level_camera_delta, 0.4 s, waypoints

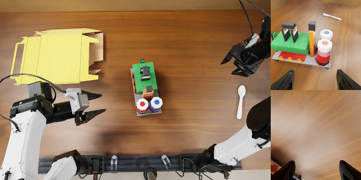R 365 631 299, -21 98 5, 75 19 -63, 56. L -119 594 144, 91 31 28, 30 -1 -95, 52. Camera 791, 0 95 31, 100 0 0

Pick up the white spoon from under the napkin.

R596485443501464479499 L500500500500500500499
